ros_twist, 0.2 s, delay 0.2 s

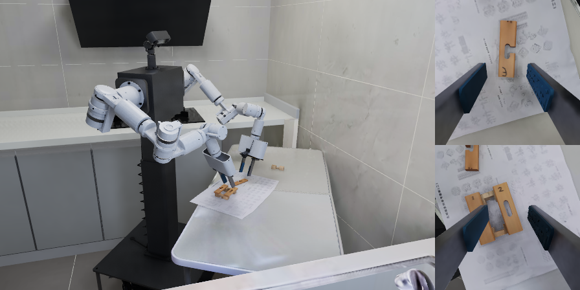R 418 -81 80, 21 36 -91, 86 -51 0, 49. L 445 116 55, -16 -30 -94, -88 47 0, 49. Camera 846 -1413 778, -32 88 -34, 94 34 0

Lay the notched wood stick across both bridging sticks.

right_twist: {linear: {x: -0.003, y: 0.228, z: -0.032}, angular: {x: -0.17, y: 0.08, z: 0.02}}
right_gripper: {position: 0.048}
left_twist: {linear: {x: 0.163, y: 0.253, z: 0.037}, angular: {x: 0.01, y: 0.00, z: 0.54}}
left_gripper: {position: 0.085}
